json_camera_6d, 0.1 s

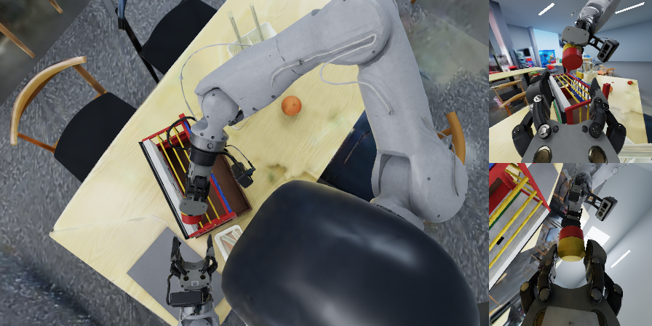R -121 97 858, -27 91 33, 22 39 -89, 51. L -121 179 895, -4 -98 -21, 100 -6 7, 69. Camera 1179, 0 -16 -99
{"right": {"position": [-0.121, 0.097, 0.858], "rotation": [0.936, 0.168, 0.309, 0.225, 0.389, -0.894], "gripper": 0.051}, "left": {"position": [-0.121, 0.179, 0.895], "rotation": [0.079, 0.211, -0.974, 0.996, -0.058, 0.068], "gripper": 0.069}}

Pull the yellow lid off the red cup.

{"right": {"position": [-0.125, 0.101, 0.861], "rotation": [0.935, 0.173, 0.310, 0.229, 0.373, -0.899], "gripper": 0.011}, "left": {"position": [-0.121, 0.179, 0.895], "rotation": [0.079, 0.211, -0.974, 0.996, -0.060, 0.067], "gripper": 0.069}}
